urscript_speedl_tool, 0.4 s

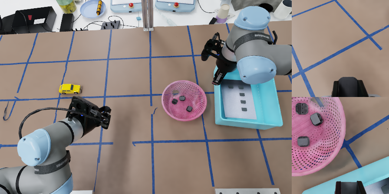R 264 640 367, 1 100 0, 53 -1 85, 23. L -190 638 241, 33 73 60, 87 1 -49, 25. Camera 806, -4 91 42, 100 5 0

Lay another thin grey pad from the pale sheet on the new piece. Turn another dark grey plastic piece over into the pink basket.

speedl(in_tool([0.169, -0.161, 0.192, 0.00, 0.00, 0.00]), a=5) # right
rq_move(219) # right
speedl(in_tool([0.000, 0.000, 0.000, 0.00, 0.00, 0.00]), a=5) # left
rq_move(255) # left
